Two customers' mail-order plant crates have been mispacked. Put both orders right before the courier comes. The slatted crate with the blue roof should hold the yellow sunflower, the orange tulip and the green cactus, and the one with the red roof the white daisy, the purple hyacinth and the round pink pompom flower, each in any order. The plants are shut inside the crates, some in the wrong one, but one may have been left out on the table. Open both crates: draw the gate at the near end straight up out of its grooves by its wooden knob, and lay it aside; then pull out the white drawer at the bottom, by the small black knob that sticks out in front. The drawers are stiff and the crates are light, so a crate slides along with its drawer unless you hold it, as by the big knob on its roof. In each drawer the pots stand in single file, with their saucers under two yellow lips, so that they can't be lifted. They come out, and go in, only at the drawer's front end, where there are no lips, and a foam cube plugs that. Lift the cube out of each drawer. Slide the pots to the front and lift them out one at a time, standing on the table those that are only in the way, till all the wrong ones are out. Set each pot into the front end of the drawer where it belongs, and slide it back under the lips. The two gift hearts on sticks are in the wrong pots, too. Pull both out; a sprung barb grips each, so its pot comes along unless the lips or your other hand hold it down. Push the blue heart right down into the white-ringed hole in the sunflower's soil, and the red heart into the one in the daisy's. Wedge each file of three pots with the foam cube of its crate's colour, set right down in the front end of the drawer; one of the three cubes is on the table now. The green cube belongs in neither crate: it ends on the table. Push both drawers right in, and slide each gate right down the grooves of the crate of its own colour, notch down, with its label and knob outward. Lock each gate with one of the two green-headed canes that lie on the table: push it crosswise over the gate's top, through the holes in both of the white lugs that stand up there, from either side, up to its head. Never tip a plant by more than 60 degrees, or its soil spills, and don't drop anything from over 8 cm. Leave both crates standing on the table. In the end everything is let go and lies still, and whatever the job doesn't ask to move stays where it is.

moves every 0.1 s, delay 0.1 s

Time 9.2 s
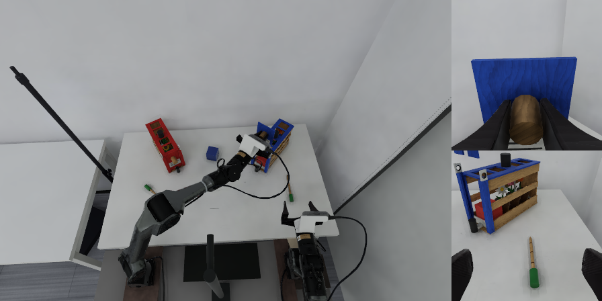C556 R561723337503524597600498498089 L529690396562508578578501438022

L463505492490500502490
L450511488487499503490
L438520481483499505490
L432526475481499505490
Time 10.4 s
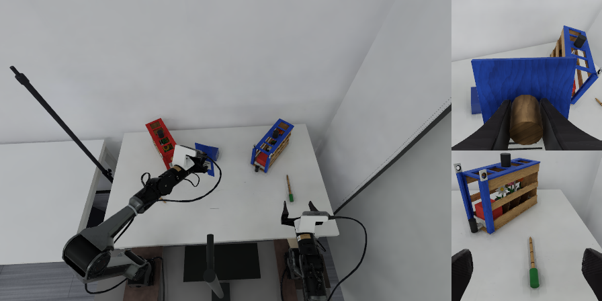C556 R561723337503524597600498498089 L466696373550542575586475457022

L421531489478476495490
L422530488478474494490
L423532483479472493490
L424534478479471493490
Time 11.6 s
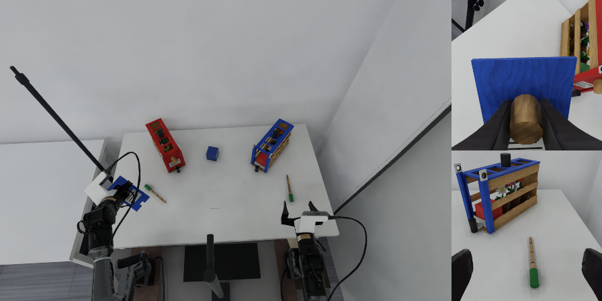C556 R561723337503524597600498498089 L394707340484574566566458563022

L488592522457495482490
L496587520462498484490
L502578509468499486490
L505571501471499487490
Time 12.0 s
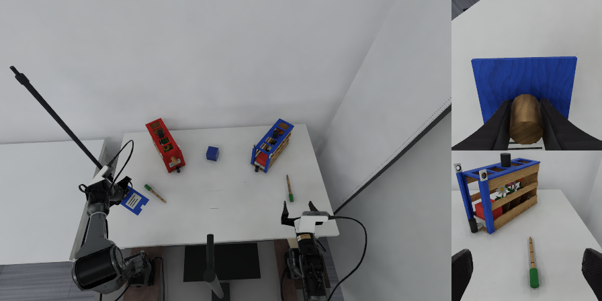C556 R561723337503524597600498498089 L388729347492594533555476580022

L508564494474499488490
L510561489475500489490
L511555486477500490490
L512551485478500490490
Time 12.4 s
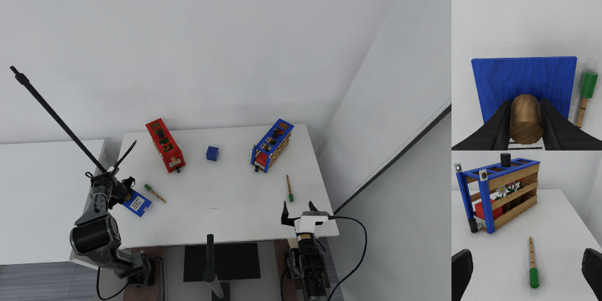C556 R561723337503524597600498498089 L387743350499599516554487583022

L512544483480499491490
L513539482482499491490
L513531481484499492490
L513525480486499493490
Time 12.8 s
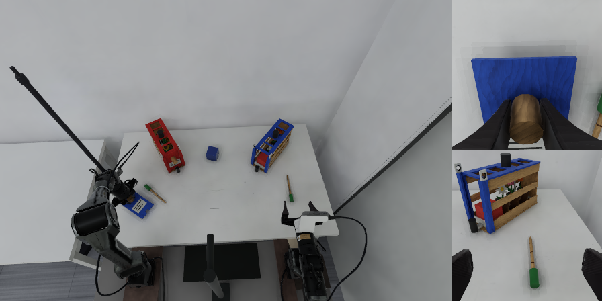C556 R561723337503524597600498498089 L386751351502600508553492584022

L514522480487499493490
L514521480487499493490
L514521479487499493490
L514521479487499493490
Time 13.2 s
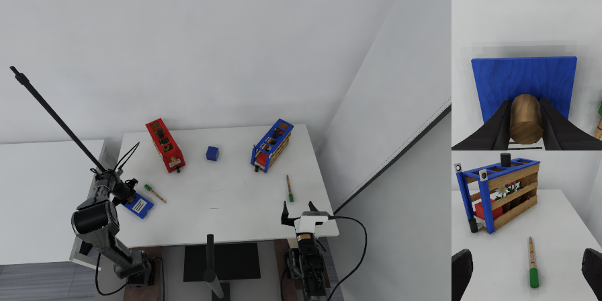C556 R561723337503524597600498498089 L386752351503600507553493584022

L512517481489499494490
L510512484492499495490
L507507489495499497490
L505504493497499498490
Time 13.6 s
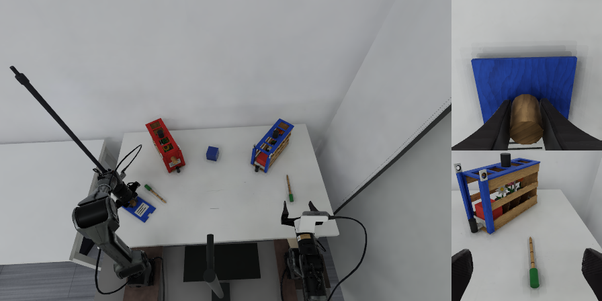C556 R561723337503524597600498498089 L388755348506600499553497585022

L503502495
L502502497
L501501498
hold
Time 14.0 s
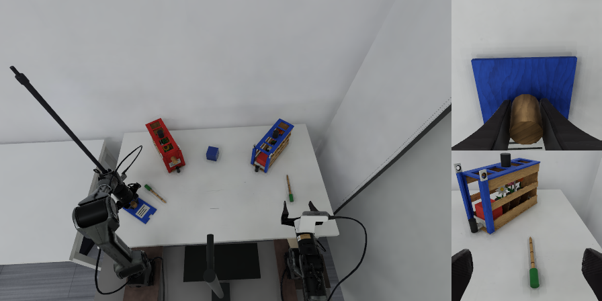C556 R561723337503524597600498498089 L389756347508600498553498585022

hold
R500500500500500500461 L500500500500500500530
R500500500500500500461 L500500500500500500530
R500500500500500500475 L500500500500500500520
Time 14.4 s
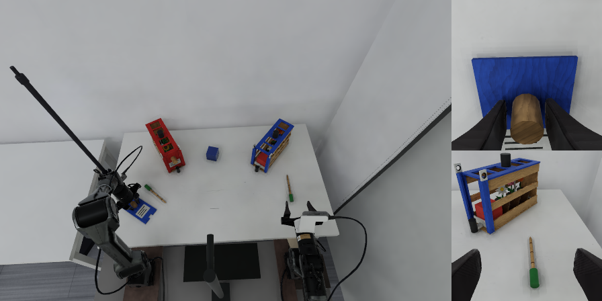C556 R561723337503524597600498498065 L389756346508600497552498585039

R500500500500500500495
hold
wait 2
R492499503497496501500 L498490501
R484498507495491501500 L497481501
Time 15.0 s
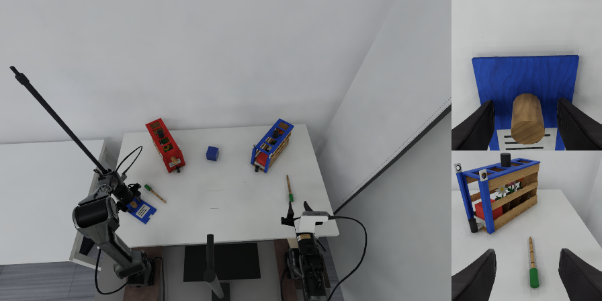C556 R560723337502524597600499498050 L389756346508600497552498585050

R470494514491484502500 L500464501503503502500
R459486520491480502500 L502450503508507504500
R445476530492476503500 L510441495516515509500
R436471537493475503500 L518437488522523513500
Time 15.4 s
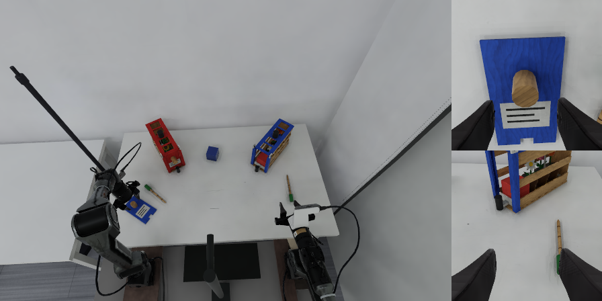C556 R550728339485540590599501516050 L391746345507600501555495583050

R430472542496477503500 L522443481525528516500
R427474544499480504500 L522451478526530517500
R426476545502484504500 L519460485527530517500
R426477545505487504500 L516465495529530517500
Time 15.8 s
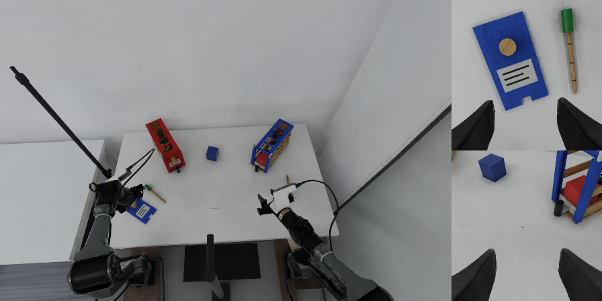C556 R528725349461550577591506542050 L400728338496597526578486562050

R426477545508490504500 L514467510531531517500
R426478544510492505500 L514466521532531517500
R424479541512493506500 L515463531532530518500
R423481538513494506500 L517460538533529518500
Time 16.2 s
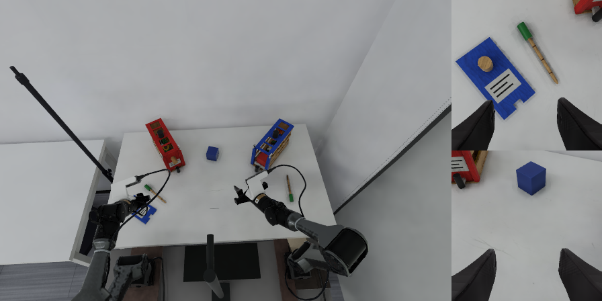C556 R504727360452551571585506553050 L406719337496585553595487528050

R423483536514496507500 L516460537531524516500
R422482534516497508500 L515460534529521515500
R422480533518499509500 L511465528524515511500
R421477532519500510500 L508469524520511509500
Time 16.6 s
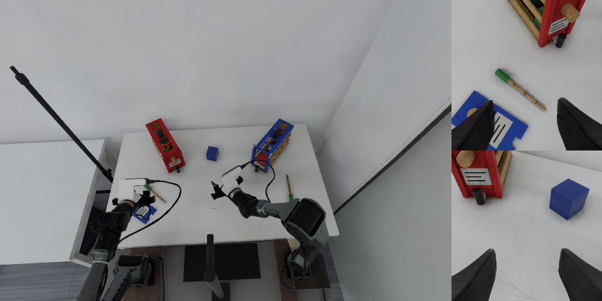C556 R480734369447545572582503558050 L411712344501569572600498500050

R422474531521502512500 L504475520515506506500
R423471529522503514500 L503479518512504503500
R431467525522504515500 L501481516511502502500
R439462521521505515500 L500481516510501503500
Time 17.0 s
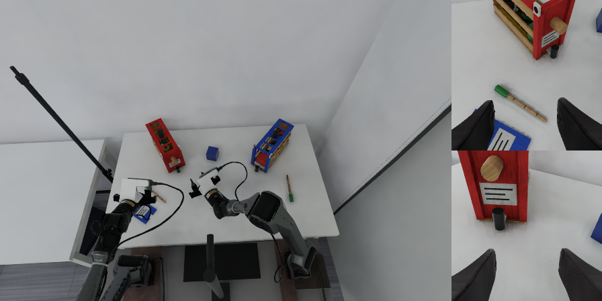C556 R456742376447532579583498556050 L412709346503564576600504493050

R454456516518504515500 L499481516510500501500
R465452513516504514500 L499481516510500501500
R477446509513502513500 L500482515509501501500
R484442507511501511500 L500484512508501500500
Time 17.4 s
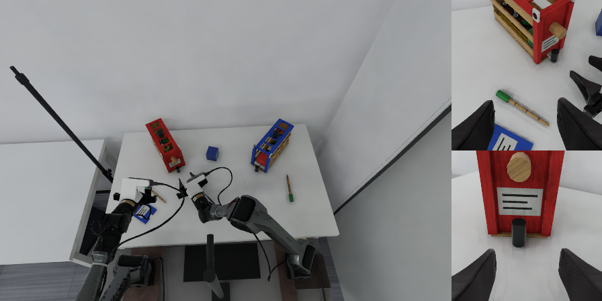C556 R444748379450520584585497552050 L412708347503562579600506492050

R487439505509499511500 L500488509506500500500
R488439505509499510500 L501493505503500500500
R488439505509499510500 L501497503
R488439505509498510500
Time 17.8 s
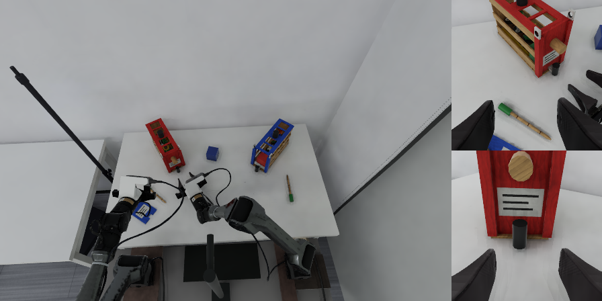C556 R443748380451519585586496551050 L412704349503557582600506493050

R490445503508498510500
R493455502506499508500
R496471501504499505500
R498485500
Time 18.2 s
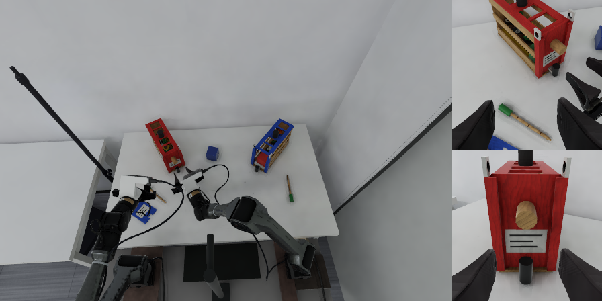C556 R440736381449510585586500551050 L412704349503557582600506493050

R499496499
hold
hold
hold
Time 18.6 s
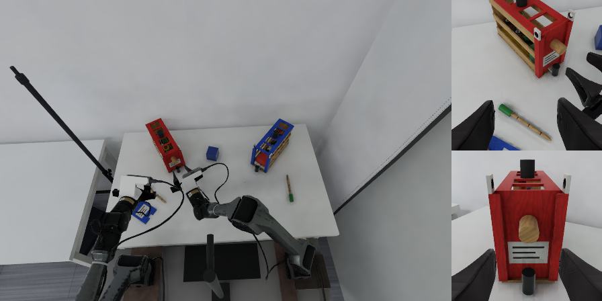C556 R439733381448508585586501552050 L412704350503557582600506493050

R498501508
R495500517
R490500527
R487505532
R487509529499500497500
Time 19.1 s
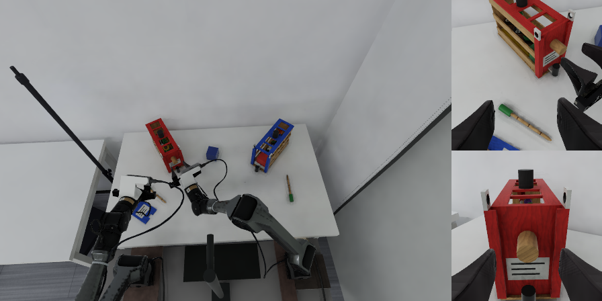C556 R437731387448506585586503552050 L412704350503557582600506493050

R487510524499500497500
R489510519499500497500
R491508517498500497500
R496507511
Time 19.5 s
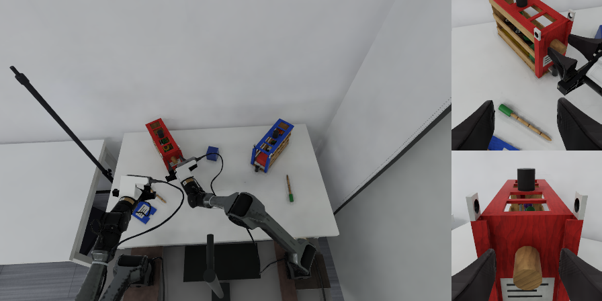C556 R432732394448506585585501552050 L412704350503557582600506493050

R499506507
R501506504
R501506503
R501505502
